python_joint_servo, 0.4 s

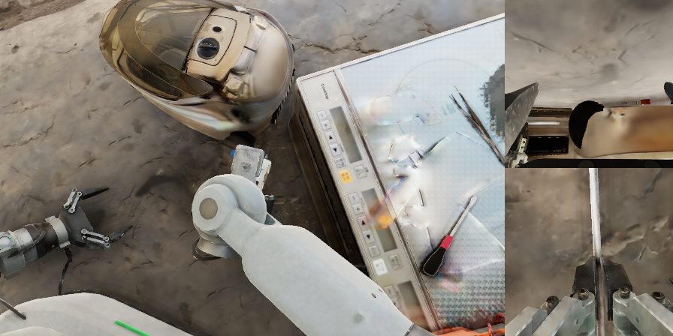R joints -34 62 -51 94 102 -20 67, 321 -39 66, 21 2 -98, 10 -100 0, 6. L joints 89 -38 17 -84 151 22 10, 205 232 33, 64 -42 -64, 55 83 0, 101. Camera 217 -133 864, 20 15 -97, 36 -93 -7
right.servo_j([-0.599, 1.090, -0.896, 1.636, 1.781, -0.350, 1.168])
right.gripper.move(0.006)
left.servo_j([1.554, -0.658, 0.297, -1.464, 2.641, 0.383, 0.168])
left.gripper.move(0.101)

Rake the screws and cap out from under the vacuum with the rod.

right.servo_j([-0.596, 1.082, -0.891, 1.655, 1.787, -0.352, 1.179])
right.gripper.move(0.000)
left.servo_j([1.548, -0.654, 0.308, -1.463, 2.636, 0.387, 0.173])
